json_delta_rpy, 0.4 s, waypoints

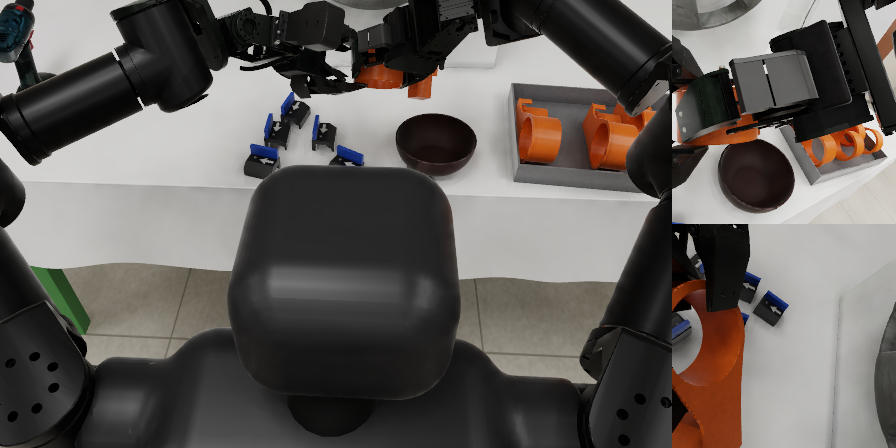R 574 -36 162, 43 44 -79, 29 -89 -35, 75. L 572 -9 177, 44 -76 -49, -70 5 -71, 48. Camera -216 -22 685, 68 5 -74, 5 -100 -2

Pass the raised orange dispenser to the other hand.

{"right": {"position": {"x": -0.3, "y": -0.1, "z": 0.2}, "rotation": {"roll": 0.3, "pitch": 0.0, "yaw": 0.0}, "grip": 0.91}, "left": {"position": {"x": 0.8, "y": 0.9, "z": -1.9}, "rotation": {"roll": 0.0, "pitch": 0.5, "yaw": 0.4}, "grip": 0.03}}
